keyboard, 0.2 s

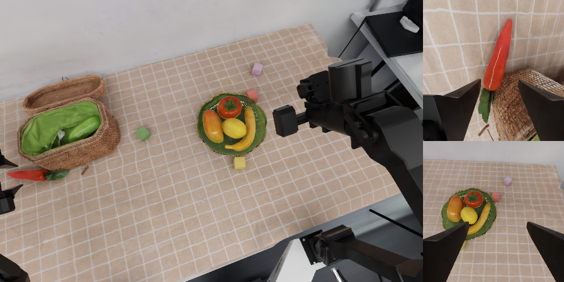R 214 501 296, -22 76 61, 94 -1 35, 85. L -582 673 160, 1 93 37, -26 -36 90, 54. Camera 756, 0 93 38, 100 0 0

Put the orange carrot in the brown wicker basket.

L> d14 f25 w9 q5 l7 z6
